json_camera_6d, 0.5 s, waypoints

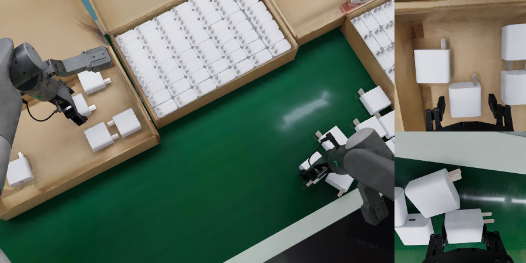R 261 75 1088, -14 14 98, -78 60 -19, 49. L -280 -60 1125, 19 20 96, 47 84 -27, 70. Camera 1097, 0 -30 -96
{"right": {"position": [0.261, 0.075, 1.088], "rotation": [0.615, 0.788, -0.022, -0.776, 0.600, -0.194], "gripper": 0.049}, "left": {"position": [-0.280, -0.060, 1.125], "rotation": [0.860, -0.507, -0.061, 0.475, 0.838, -0.270], "gripper": 0.070}}

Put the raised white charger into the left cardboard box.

{"right": {"position": [0.219, 0.049, 1.022], "rotation": [0.360, 0.915, -0.183, -0.880, 0.268, -0.392], "gripper": 0.005}, "left": {"position": [-0.242, -0.062, 1.034], "rotation": [0.702, -0.681, -0.207, 0.524, 0.691, -0.498], "gripper": 0.070}}
